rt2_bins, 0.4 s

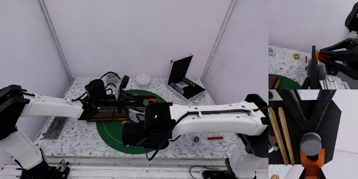R 186 -84 276, 96 -12 -25, 25 2 97, 17. L 214 -15 265, -4 -100 3, -97 4 25, 10. Camera -167 -1 655, 76 2 -65, 2 -100 0

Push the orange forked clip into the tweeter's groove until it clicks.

0 128 133 127 128 128 128 227 128 128 128 128 128 129 255
